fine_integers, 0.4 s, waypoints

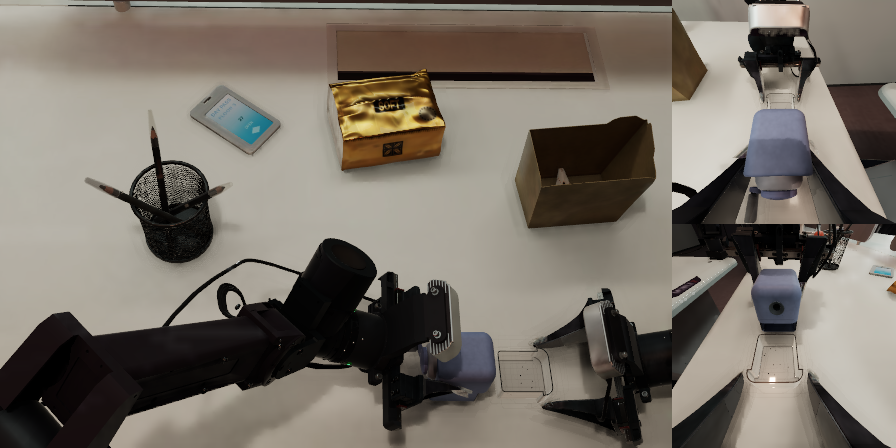R 338 -251 18, -7 90 -43, 100 7 -2, 67. L 331 -130 52, 2 -88 -48, -100 -3 2, 57. Camera 27 4 866, 50 0 -87, 5 -100 3
33772,-25066,1806,-14763,-15616,-9112,6677,33099,-12980,5196,16053,-15307,9267,5675

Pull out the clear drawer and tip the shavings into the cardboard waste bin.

33779,-24702,1448,-14727,-15602,-9124,6730,33085,-12959,5177,16062,-15305,9258,4521
